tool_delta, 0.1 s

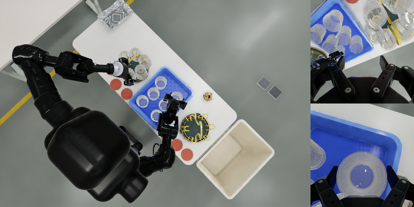R 146 1304 222, 26 79 56, 90 0 -43, 87. L -120 1070 306, 36 93 12, -22 -4 97, 78. Camera 1388, 0 99 13, 100 0 0

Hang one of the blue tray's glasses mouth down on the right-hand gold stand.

R500500500500500500501 L471480498502496508499
